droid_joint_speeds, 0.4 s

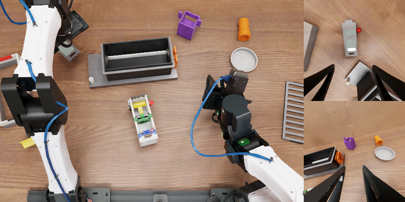R joints 22 68 20 25 15 23, 341 -161 144, 92 9 -38, -1 -97 -26, 40. L joints 2 129 122 -71 -8 -40, 488 296 127, 20 14 -97, 68 -73 3, 85. Camera 28 35 895, 31 -1 -95, 0 -100 1

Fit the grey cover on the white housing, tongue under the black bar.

[0.00, 0.00, 0.00, 0.00, 0.00, 0.00, 0.58, 0.01, 0.01, -0.10, 0.12, -0.02, -0.09, 0.08]
